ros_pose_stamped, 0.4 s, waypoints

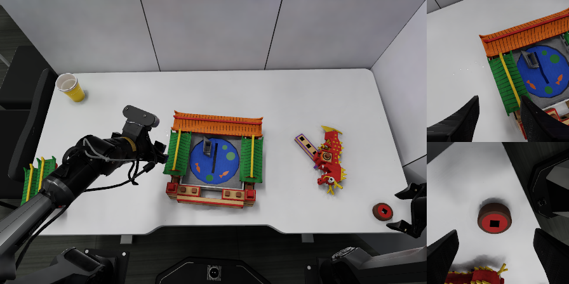R 159 -502 62, 12 23 -97, -88 48 1, 87. L 296 166 204, 48 -23 -85, -42 -91 0, 48. Camera 2 -5 852, 42 2 -91, 1 -100 -2
right_pose: {position: {x: 0.1590, y: -0.5021, z: 0.0622}, orientation: {x: -0.503, y: 0.854, z: 0.069, w: 0.112}}
right_gripper: {position: 0.0873}
left_pose: {position: {x: 0.2957, y: 0.1656, z: 0.2040}, orientation: {x: 0.939, y: -0.206, z: 0.268, w: 0.061}}
left_gripper: {position: 0.0481}

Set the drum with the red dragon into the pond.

right_pose: {position: {x: 0.1611, y: -0.4950, z: 0.0337}, orientation: {x: -0.506, y: 0.852, z: 0.069, w: 0.111}}
right_gripper: {position: 0.0719}
left_pose: {position: {x: 0.2957, y: 0.1656, z: 0.2039}, orientation: {x: 0.939, y: -0.206, z: 0.268, w: 0.061}}
left_gripper: {position: 0.0491}
